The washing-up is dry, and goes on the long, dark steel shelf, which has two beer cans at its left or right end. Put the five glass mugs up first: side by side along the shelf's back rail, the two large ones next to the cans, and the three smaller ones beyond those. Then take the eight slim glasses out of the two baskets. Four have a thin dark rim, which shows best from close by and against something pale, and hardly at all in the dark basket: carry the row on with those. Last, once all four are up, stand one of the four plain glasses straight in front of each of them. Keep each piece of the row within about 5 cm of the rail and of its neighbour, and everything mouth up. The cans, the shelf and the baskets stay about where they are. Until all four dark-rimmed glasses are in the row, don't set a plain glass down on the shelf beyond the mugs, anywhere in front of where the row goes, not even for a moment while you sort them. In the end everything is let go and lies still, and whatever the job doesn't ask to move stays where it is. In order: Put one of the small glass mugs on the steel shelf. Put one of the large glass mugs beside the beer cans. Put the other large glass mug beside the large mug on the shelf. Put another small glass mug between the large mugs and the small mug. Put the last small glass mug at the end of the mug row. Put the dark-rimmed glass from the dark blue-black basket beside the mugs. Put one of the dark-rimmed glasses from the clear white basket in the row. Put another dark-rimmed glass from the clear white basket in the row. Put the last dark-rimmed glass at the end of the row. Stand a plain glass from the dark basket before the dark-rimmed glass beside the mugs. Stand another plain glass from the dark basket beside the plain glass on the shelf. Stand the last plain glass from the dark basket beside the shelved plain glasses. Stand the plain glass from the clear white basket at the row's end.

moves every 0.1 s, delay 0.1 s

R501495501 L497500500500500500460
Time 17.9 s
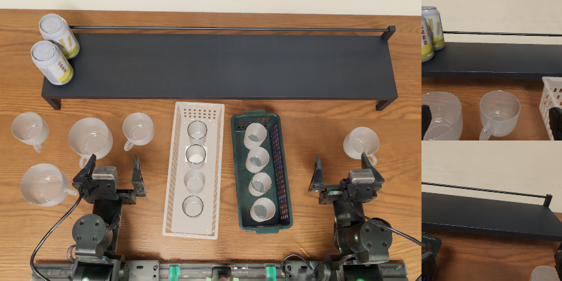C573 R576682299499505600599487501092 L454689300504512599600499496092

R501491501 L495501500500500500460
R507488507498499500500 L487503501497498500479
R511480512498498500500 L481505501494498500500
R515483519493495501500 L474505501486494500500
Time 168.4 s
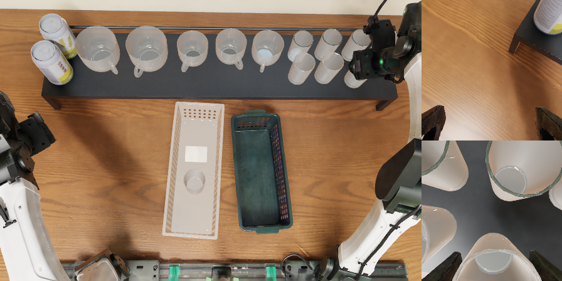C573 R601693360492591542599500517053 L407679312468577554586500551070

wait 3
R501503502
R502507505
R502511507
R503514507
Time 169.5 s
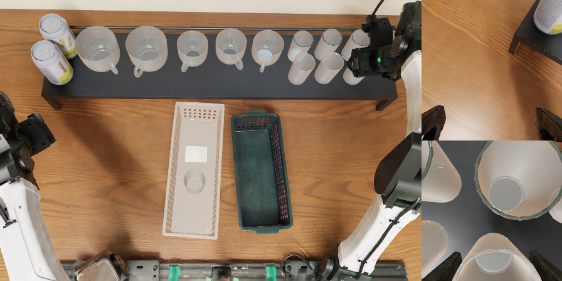C573 R602696364493590544598500517056 L407679312468577554586500551070

R501495498501500499514
R501483497503500499500
R501479493
R502474490
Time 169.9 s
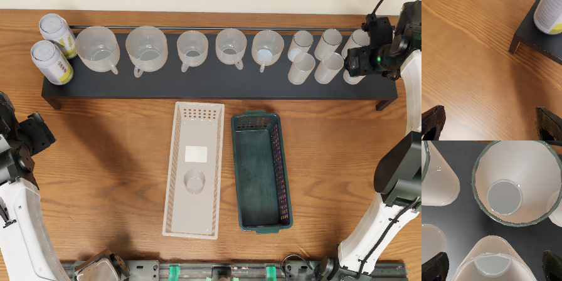C573 R602696365493589544598499517073 L407679312468577554586500551070

R502462483
R504450478503501499500
R498448477504501499500
R491452477505501498500
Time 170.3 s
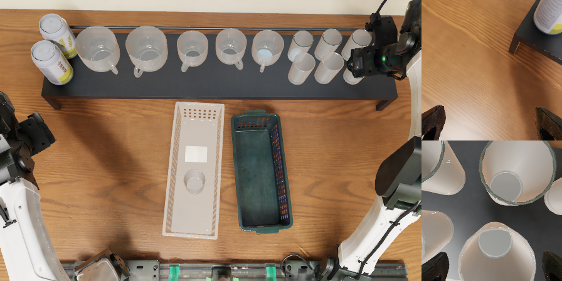C573 R602693361492590542598500518073 L407679311468577554586500551070

R470470474503501499500
R452487468
R433507464497503501500
R427518463495506502500
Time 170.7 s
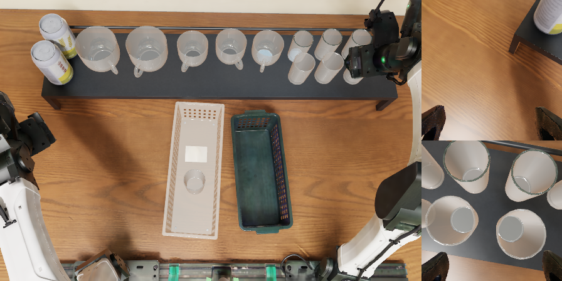C573 R591681355493588548598498520073 L407679311468577554586500551070

R429522460494510501500
R433522458494512501500
R436518455495514500500
R439515455497515499500
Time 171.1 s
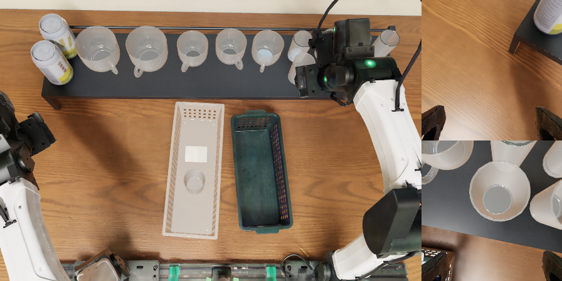C573 R563688346490590543598501520073 L407679311468577554586500551070

R442512453498515499500
R444511452499515499500
R448510451500516498500
R449509450501516498500
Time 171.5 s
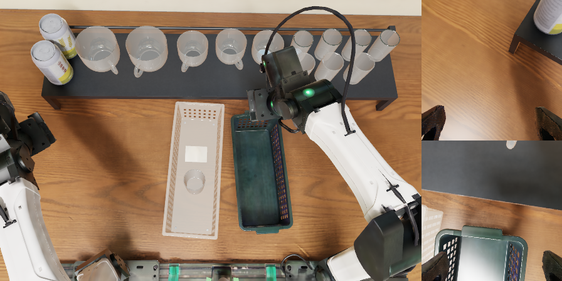C573 R537692332492591541599501516073 L407679311468577554586500551070

R452509449501517498500
R455511447501517498500
R456513447501517498500
R456515449501517497500
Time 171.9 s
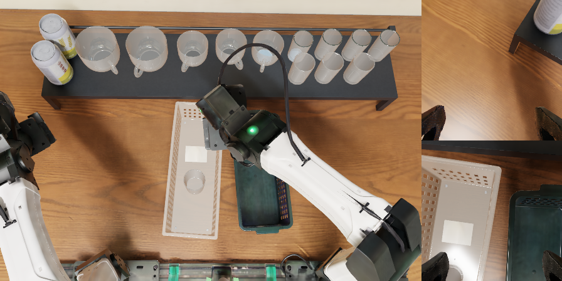C573 R516693318493591542599502511073 L407679311468577554586500551070

R458517451501516497500
R461515453503515499500
R479518460504513500500
R495522466504511499500
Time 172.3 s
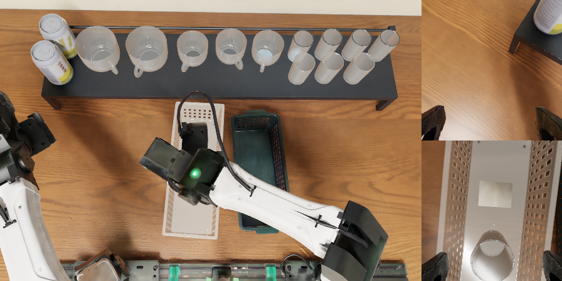C573 R496699297498592539600500504073 L407679311468577554586500551070

R511521479504510498500
R521522486503508496500
R520514494503506496500
R517506498504504496500
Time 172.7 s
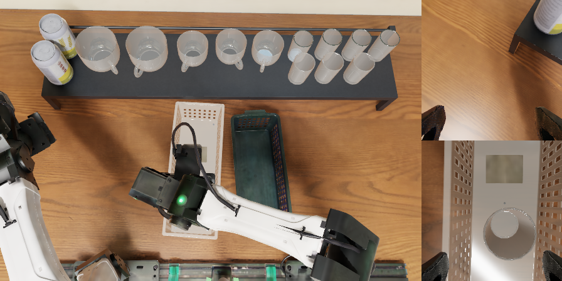C573 R494705289500592540600501498073 L407679311468577554586500551070

R513501500504503497500
R513501499504503497500
R513501499503502497500
R513501499503502497500
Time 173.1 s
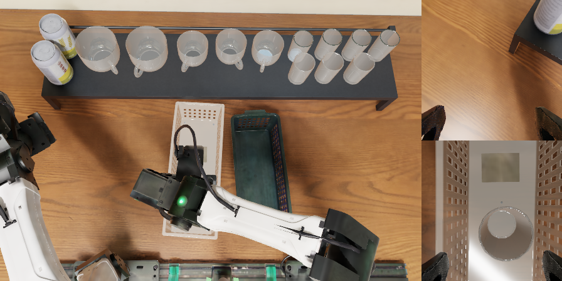C573 R495706289501591540600501496073 L407679311468577554586500551070

R511499500503502498500
R507496500
R503496501
R502498500
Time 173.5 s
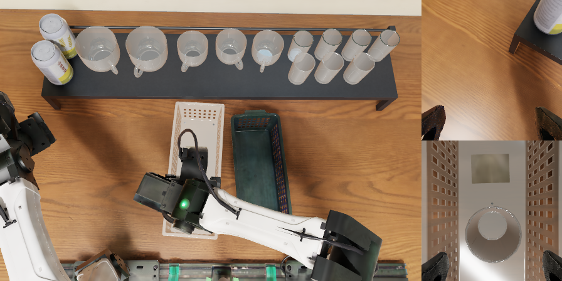C573 R497707289503590543600499494073 L407679311468577554586500551070

hold
hold
hold
hold
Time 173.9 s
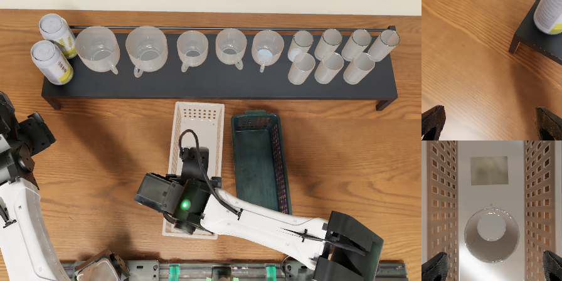C573 R498706289504590543600499494073 L407679311468577554586500551070

R500506502
R500513504499500499500
R501524508499500498500
R503533511498501496500
R505537511497500495500
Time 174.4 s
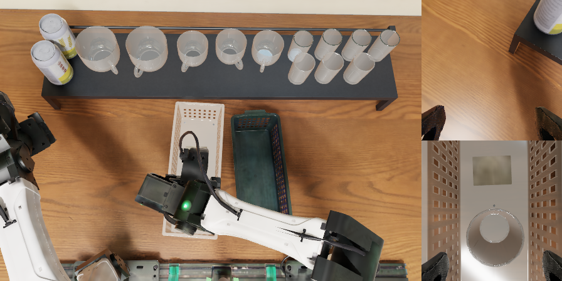C573 R497708289502590544600501494073 L407679311468577554586500551070

R506537511497500494500
R505531509497499495500
R504527508498499496500
R504525507498499496488
